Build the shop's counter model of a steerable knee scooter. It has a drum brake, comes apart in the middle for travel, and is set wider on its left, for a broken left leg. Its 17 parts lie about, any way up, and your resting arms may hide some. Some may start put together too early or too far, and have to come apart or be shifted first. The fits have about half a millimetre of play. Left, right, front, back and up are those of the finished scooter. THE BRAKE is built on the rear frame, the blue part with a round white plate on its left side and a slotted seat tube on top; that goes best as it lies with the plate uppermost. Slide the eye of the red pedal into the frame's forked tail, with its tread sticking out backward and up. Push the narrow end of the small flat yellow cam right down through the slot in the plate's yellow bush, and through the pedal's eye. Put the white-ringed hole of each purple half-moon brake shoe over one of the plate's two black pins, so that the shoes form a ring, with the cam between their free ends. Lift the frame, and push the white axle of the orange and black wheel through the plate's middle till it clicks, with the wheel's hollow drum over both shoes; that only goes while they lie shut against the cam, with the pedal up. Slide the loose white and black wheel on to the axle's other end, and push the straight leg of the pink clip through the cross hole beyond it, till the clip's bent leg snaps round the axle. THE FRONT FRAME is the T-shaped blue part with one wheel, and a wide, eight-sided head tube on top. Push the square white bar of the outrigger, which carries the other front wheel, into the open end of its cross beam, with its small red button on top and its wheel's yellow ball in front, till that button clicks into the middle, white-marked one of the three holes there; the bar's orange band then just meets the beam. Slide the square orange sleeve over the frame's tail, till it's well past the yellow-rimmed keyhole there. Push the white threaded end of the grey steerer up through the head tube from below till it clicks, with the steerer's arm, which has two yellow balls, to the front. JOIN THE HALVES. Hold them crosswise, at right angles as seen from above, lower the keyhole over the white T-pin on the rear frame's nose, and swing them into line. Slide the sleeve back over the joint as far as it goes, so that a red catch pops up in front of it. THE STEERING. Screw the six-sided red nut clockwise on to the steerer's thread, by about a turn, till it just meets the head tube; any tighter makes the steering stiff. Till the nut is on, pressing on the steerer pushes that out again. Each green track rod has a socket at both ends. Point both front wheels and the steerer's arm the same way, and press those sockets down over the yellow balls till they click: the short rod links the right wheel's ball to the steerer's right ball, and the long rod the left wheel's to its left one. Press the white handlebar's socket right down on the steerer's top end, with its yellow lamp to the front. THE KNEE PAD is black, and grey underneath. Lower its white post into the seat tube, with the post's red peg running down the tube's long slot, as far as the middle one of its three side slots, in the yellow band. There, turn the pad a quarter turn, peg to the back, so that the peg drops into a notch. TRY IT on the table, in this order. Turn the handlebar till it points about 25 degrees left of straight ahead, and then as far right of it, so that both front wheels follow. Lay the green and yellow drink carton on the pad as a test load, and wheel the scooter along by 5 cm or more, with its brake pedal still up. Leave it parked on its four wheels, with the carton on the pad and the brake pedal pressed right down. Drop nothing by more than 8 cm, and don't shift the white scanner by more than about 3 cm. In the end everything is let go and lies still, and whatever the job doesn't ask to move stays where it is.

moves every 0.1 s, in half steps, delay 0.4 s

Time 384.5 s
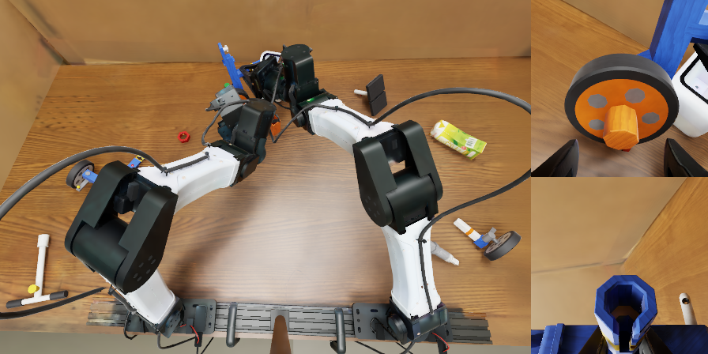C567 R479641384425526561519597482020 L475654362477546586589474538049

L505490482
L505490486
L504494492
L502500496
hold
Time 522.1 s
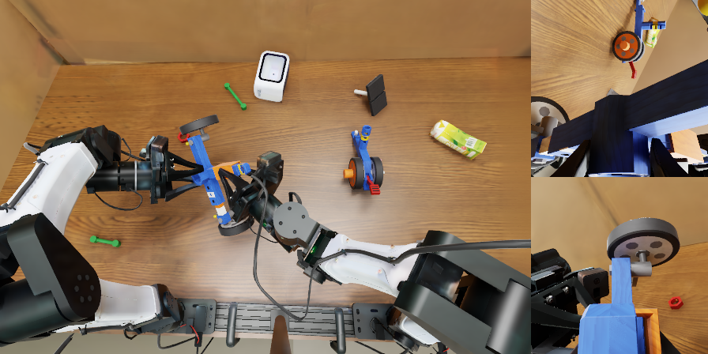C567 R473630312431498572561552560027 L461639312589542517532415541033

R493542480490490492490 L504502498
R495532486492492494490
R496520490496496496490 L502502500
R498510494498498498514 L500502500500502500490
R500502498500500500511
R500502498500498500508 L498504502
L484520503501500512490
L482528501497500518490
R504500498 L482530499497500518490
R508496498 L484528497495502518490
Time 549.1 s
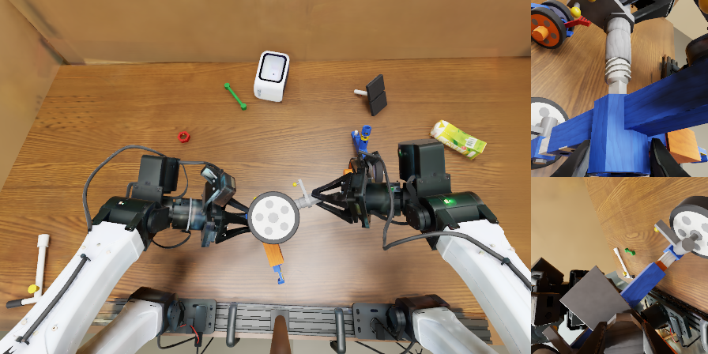C567 R517634297409539517531589466022 L489640288593537499518453413033

R498498504 L500496502
R498498504 L500496502
L500496502
hold
hold
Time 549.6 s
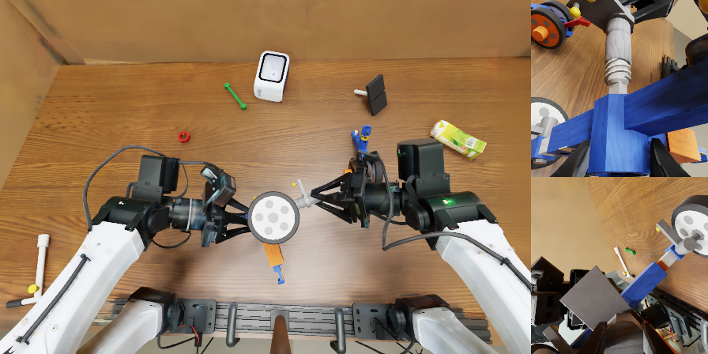C567 R516634297409538517531589467022 L489640288593537499517453413033

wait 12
R496498500
R492500496
R488504495
R488508491
R489512488
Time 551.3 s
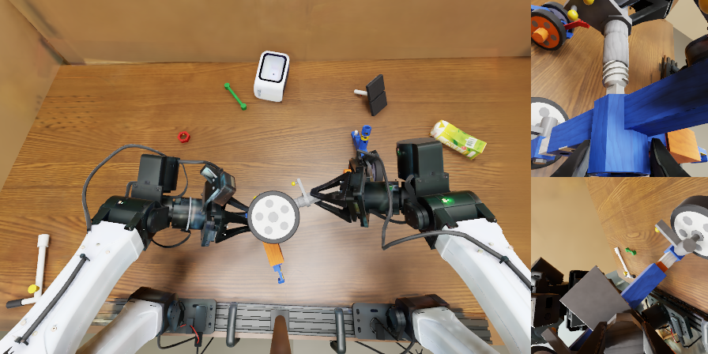C567 R516634298409538517531589467022 L489639288593537499517453413033

R489516485494504498490
R489520483494504498490 L500504498
R489520481492504498490 L500504498
R487520479492502498490 L500504498
R485522477492500498490 L502502496
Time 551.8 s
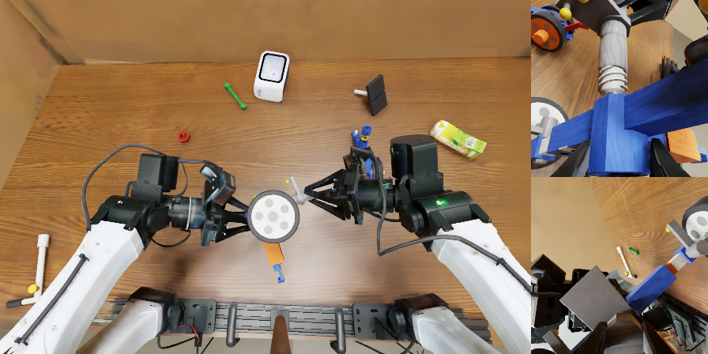C567 R512632298409537517531590470022 L489639289593536499517454413033

R483520475492498500490 L504500494
R481518471490496502490 L506496490498504496490
R478516469490496502490 L507494488498506494490
R478514469492494504490 L509492486498506492490
R483510471492494504490 L511490485500508490490
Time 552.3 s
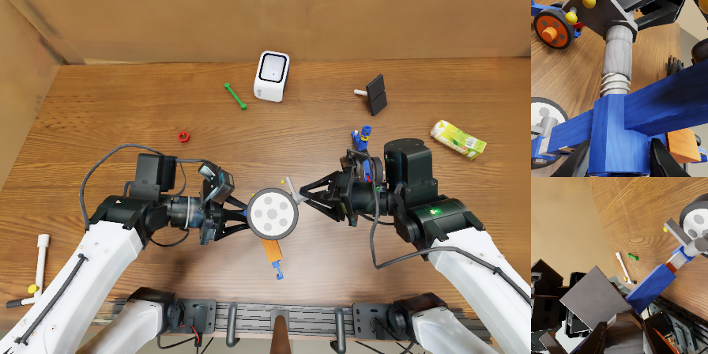C567 R511633298410539521532590469022 L487640290592539502521455413033

R487508471492492504490 L513488485500508490490
R487506471494490504490 L513486483499508488490
R489506471494490504490 L513486483499510488490
R489506471494490504490 L513486483499510488490
R489506471494490504490 L513486483499510488490
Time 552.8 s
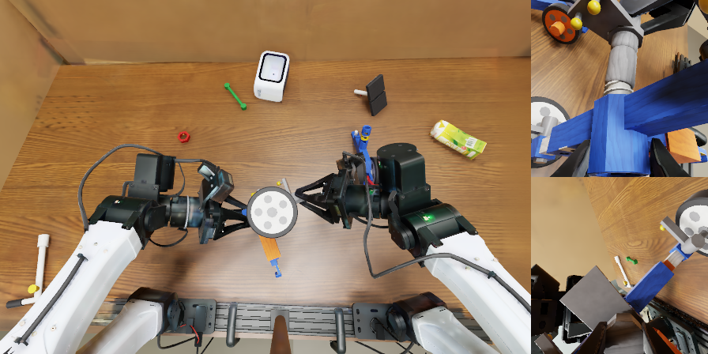C567 R509635298411540522532589468022 L487641291591541504524455414033

R489506471494490504490 L513486483499510488490
R489506471494490504490 L513486483499510488490
R487504473492488506490 L513486483499510488490
R485500477490486506490 L513486483499510488490
R489500479490486506490 L513486483499510488490
R493496480492486506490 L513486483499510488490
R507492486494486508490 L515484483499510486490
R520490491496488508490 L515484483499510488490
R528490495500490508490 L513488485500508490490
R530492501504492506490 L508494492500504492490
R526494505508496504490 L502500496
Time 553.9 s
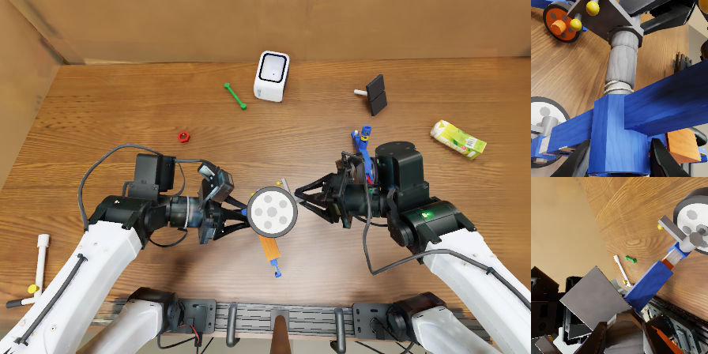C567 R509635298411541520532588464022 L487641290591541503523454414033

R524496505510496502490 L498506496
R524500505508498500490 L496510498
R524500507508500498490 L496510500
R522500509508500498490 L496508502
R518500507508500500490 L496508502
